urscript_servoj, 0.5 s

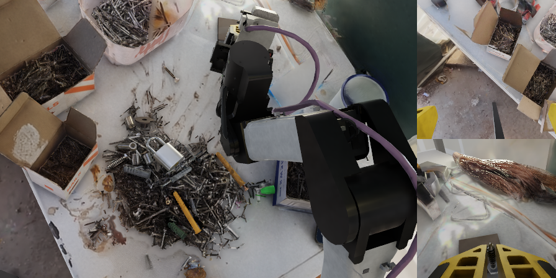R joints 33 130 60 53 26 8, 495 -78 58, 96 10 -26, 10 -99 0, 7. L joints 13 76 99 -83 6 10, 275 356 328, 51 2 -86, 2 -100 -1, 94. Camera -3 -7 718, 39 -9 -92, 27 -94 21
servoj([0.5716, 2.2613, 1.0415, 0.9228, 0.4524, 0.1355]) # right
rq_move(236) # right
servoj([0.2228, 1.3253, 1.7264, -1.4410, 0.0992, 0.1797]) # left
rq_move(0) # left

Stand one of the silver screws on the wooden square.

servoj([0.5267, 2.3920, 1.2310, 0.9060, 0.4059, 0.1344]) # right
rq_move(255) # right
